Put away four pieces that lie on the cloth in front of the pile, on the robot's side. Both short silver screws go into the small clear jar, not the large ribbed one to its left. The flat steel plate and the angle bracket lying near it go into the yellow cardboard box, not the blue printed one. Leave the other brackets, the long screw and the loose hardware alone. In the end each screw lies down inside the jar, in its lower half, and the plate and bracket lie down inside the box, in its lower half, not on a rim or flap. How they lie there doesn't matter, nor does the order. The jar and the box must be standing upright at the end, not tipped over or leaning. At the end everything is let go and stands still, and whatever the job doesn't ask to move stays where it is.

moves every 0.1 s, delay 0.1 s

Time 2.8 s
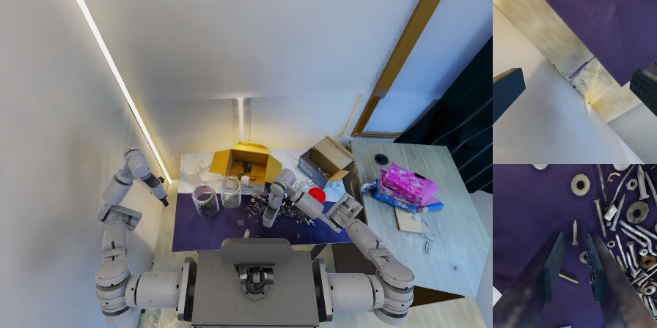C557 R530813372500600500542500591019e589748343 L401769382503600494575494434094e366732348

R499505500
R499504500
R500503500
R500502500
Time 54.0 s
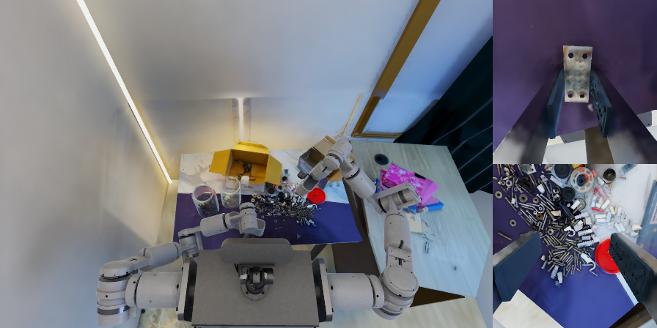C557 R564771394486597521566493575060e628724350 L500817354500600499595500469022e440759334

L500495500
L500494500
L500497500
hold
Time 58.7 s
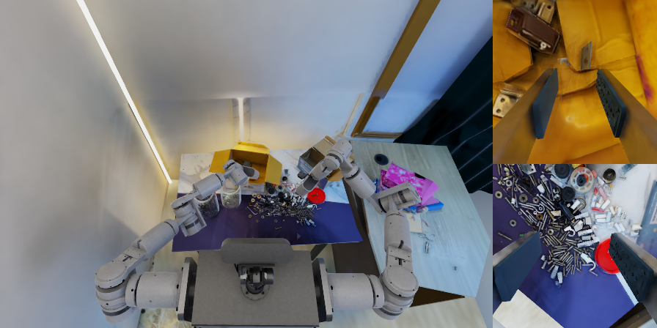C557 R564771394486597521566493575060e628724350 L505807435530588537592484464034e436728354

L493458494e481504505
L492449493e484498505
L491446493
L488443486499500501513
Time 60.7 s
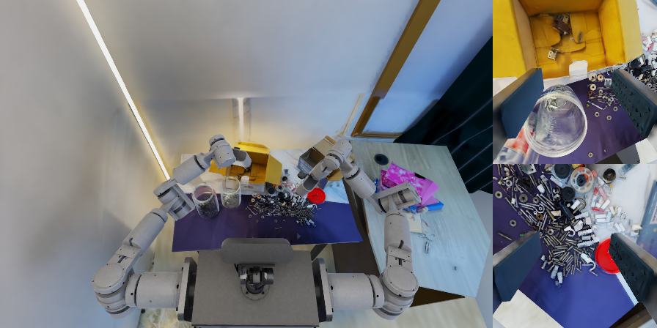C557 R564771394486597521566493575060e628724350 L492756417522593528593488466060e424713361

hold
hold
hold
hold
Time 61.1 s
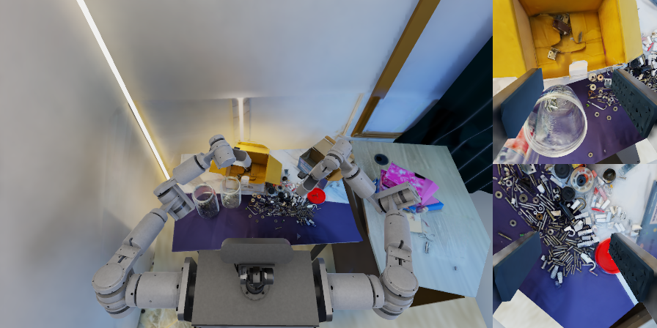C557 R564771394486597521566493575060e628724350 L492756417523593528593488466060e424713361

done
